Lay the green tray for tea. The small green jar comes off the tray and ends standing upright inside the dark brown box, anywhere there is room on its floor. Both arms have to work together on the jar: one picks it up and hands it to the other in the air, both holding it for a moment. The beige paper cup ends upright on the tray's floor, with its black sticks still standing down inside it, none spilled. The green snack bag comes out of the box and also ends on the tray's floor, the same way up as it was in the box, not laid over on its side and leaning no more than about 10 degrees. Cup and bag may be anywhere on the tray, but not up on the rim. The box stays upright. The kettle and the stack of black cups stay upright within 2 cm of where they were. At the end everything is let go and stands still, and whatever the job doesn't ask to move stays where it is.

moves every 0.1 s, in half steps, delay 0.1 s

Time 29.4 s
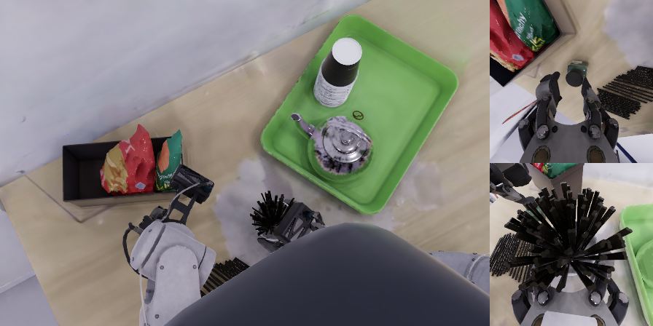C575 R508756291424545547556510582076e621682256 L462753286483593532585530457037e473697188

R501454503 L502442494527500502504e511500442
R501472503 L501466496516500502500e513498464
R503490503 L501492492504500500504
R504500501 L497502497500500500504
L497502497500500500504
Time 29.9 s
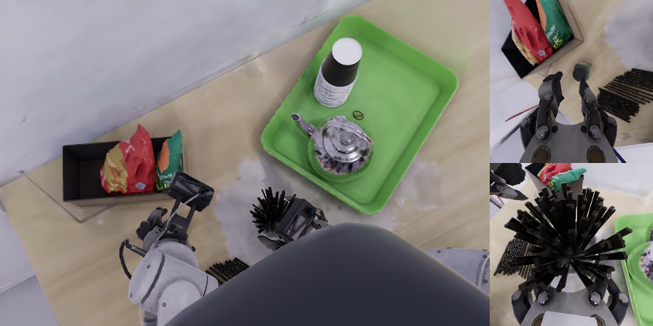C575 R508749291424545546556510582076e623679257 L462744286482587545585537462028e474697179

L499502497498500499504
L497502497498500499504
L498500499500500500504
L497500501500500500504
L498500499500500500504
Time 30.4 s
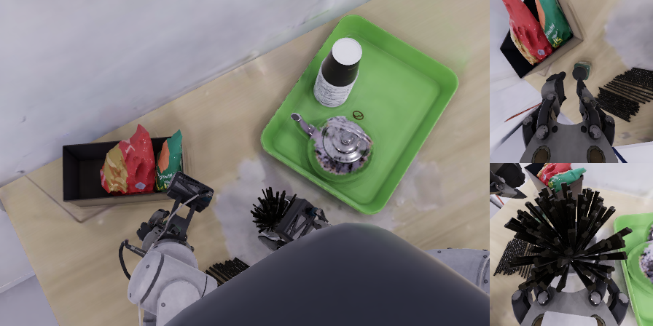C575 R508749291424545547556510582076e624679257 L462744286482588545585537462018e474697179

L498500499500500500504
L498500499500500500504
L498500499500500500504
L498500499500500500504
L498500499500500500504
